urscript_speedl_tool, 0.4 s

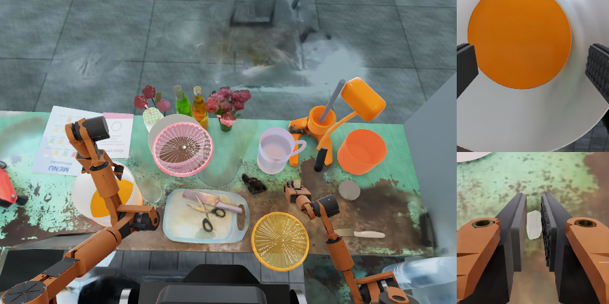R 290 1259 457, 1 81 58, 100 0 -2, 10. L -413 1050 407, -2 100 -1, 100 2 -2, 72. Camera 1291, 2 90 44, 100 -2 0

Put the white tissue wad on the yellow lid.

speedl(in_tool([0.008, 0.001, -0.058, 0.00, 0.00, -0.01]), a=5) # right
rq_move(240) # right
speedl(in_tool([0.000, 0.000, 0.000, 0.00, 0.00, 0.00]), a=5) # left
rq_move(2) # left
